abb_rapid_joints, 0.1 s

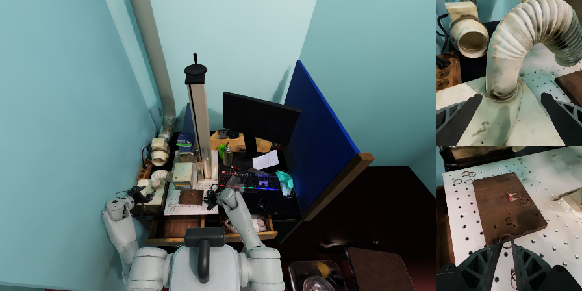R joints -79 -81 67 -101 -30 46 64, 424 55 44, 30 64 -71, 91 -42 0, 17. L joints 90 -66 -126 -99 15 39 -72, 460 400 126, 75 -31 -58, -38 -92 0, 82. Camera -84 -59 1163, 66 2 -76, 0 -100 -2
T_ROB_R: MoveAbsJ [-79.3,-80.5,66.9,-101.4,-29.6,45.8,63.9], vmax, fine, tool0;
T_ROB_R: g_MoveTo 16.8;
T_ROB_L: MoveAbsJ [90.4,-65.9,-125.6,-98.9,14.8,39.4,-71.8], vmax, fine, tool0;
T_ROB_L: g_MoveTo 82.2;

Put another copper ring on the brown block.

T_ROB_R: MoveAbsJ [-78.2,-86.2,62.5,-98.6,-31.8,47.7,60.3], vmax, fine, tool0;
T_ROB_R: g_MoveTo 13.1;
